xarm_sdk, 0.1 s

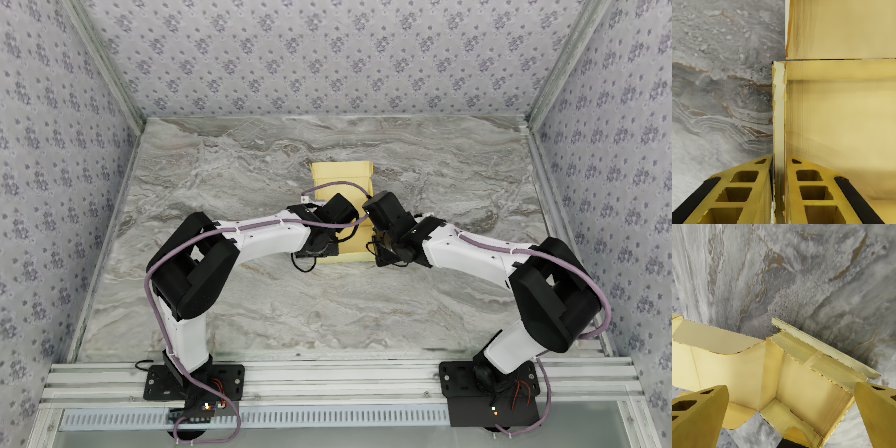R 314 -89 83, 59 16 -79, -76 -20 -61, 87. L 306 58 33, 42 4 -91, 5 -100 -2, 6. Camera -186 15 942, 52 -1 -86, -1 -100 0
right.set_servo_cartesian([314.5, -89.2, 83.2, -142.1, 0.0, -75.1])
right.set_gripper_position(798)
left.set_servo_cartesian([306.1, 58.4, 33.4, -178.7, -24.6, 2.1])
left.set_gripper_position(52)

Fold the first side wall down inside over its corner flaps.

right.set_servo_cartesian([322.4, -88.8, 74.4, -142.4, 0.2, -75.1])
right.set_gripper_position(803)
left.set_servo_cartesian([306.4, 58.6, 33.4, -178.8, -24.6, 2.2])
left.set_gripper_position(0)
